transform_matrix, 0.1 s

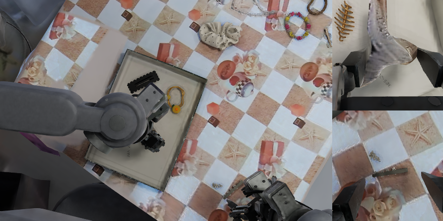R 201 -221 51, 21 35 -91, 79 -61 -6, 76. L 283 20 53, 11 -11 -99, -51 -86 4, 61. Camera 145 -57 1107, 19 4 -98, 23 -97 0
right matrix: 0.581 0.787 0.207 0.201 0.705 -0.614 0.354 -0.221 0.406 -0.060 -0.912 0.051; gripper: 0.076
left matrix: 0.852 -0.512 0.108 0.283 -0.501 -0.858 -0.111 0.020 0.149 0.040 -0.988 0.053; gripper: 0.061

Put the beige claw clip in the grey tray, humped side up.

right matrix: 0.569 0.797 0.200 0.194 0.725 -0.602 0.334 -0.220 0.387 -0.045 -0.921 0.046; gripper: 0.077
left matrix: 0.856 -0.507 0.103 0.285 -0.501 -0.862 -0.082 0.022 0.130 0.019 -0.991 0.048; gripper: 0.043
